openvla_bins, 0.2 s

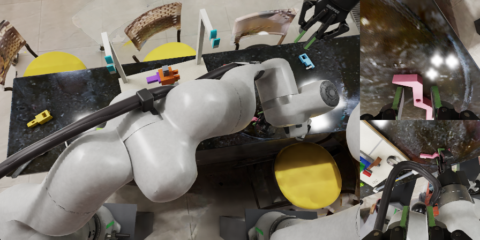R 340 -219 699, -39 60 70, 85 53 2, 21. L 296 0 948, -21 19 96, -49 83 -27, 35. Camera 917, -1 -32 -95

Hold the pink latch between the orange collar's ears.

128 128 128 128 128 128 63 128 128 128 128 128 128 104
